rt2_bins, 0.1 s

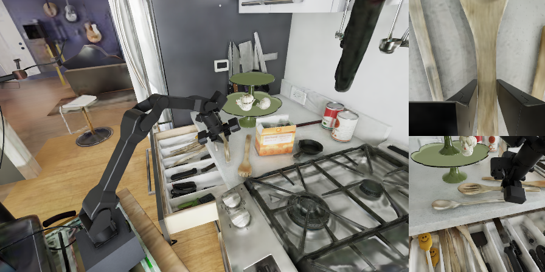R 560 47 31, 45 -5 -89, 67 -64 38, 16. Camera 46 -485 544, 51 67 -54, 76 -65 -9

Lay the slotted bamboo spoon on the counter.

0 128 128 127 128 128 128 255
